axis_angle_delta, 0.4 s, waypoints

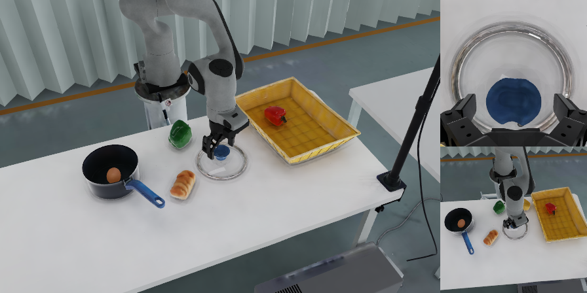R 539 13 57, 0 0 -100, 33 -94 0, 85. Camera 1455 -422 1050, -65 31 -69, 43 90 0

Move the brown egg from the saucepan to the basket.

position: -1.1 -4.8 3.5; rotation: 0.01 0.08 -1.00 5.4; gripper: 8.5
